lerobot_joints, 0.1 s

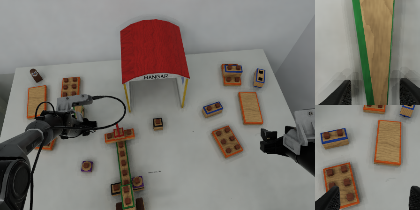R joints -3 49 -34 2 34 -3, 251 -291 197, 71 0 -70, 0 -100 0, 62. L joints -8 112 -60 7 22 -15, 404 258 17, 34 2 -94, 6 -100 0, 43. Camera 31 36 772, 50 -6 -86, -11 -99 0
{"right_j1.pos": -3.2, "right_j2.pos": 49.0, "right_j3.pos": -34.3, "right_j4.pos": 2.0, "right_j5.pos": 34.0, "right_j6.pos": -2.9, "right_grip.pos": 66, "left_j1.pos": -7.6, "left_j2.pos": 111.5, "left_j3.pos": -60.4, "left_j4.pos": 6.7, "left_j5.pos": 21.8, "left_j6.pos": -15.0, "left_grip.pos": 46}

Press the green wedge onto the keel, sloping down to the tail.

{"right_j1.pos": -3.2, "right_j2.pos": 49.0, "right_j3.pos": -34.3, "right_j4.pos": 2.0, "right_j5.pos": 34.0, "right_j6.pos": -2.9, "right_grip.pos": 67, "left_j1.pos": -7.6, "left_j2.pos": 111.5, "left_j3.pos": -60.4, "left_j4.pos": 6.7, "left_j5.pos": 21.8, "left_j6.pos": -15.0, "left_grip.pos": 0}
